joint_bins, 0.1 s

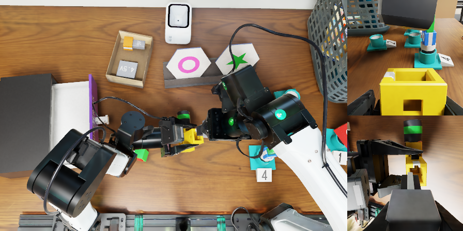R joints 29 77 76 -69 -16 29, 227 -67 229, 15 39 -91, 10 -92 -38, 33. L joints -29 104 23 66 54 16, 238 -33 119, 10 -98 -16, -99 -9 -8, 52. Camera 26 34 900, 33 -2 -94, 0 -100 2

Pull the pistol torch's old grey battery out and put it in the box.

128 128 128 128 128 128 0 128 128 128 128 128 128 30
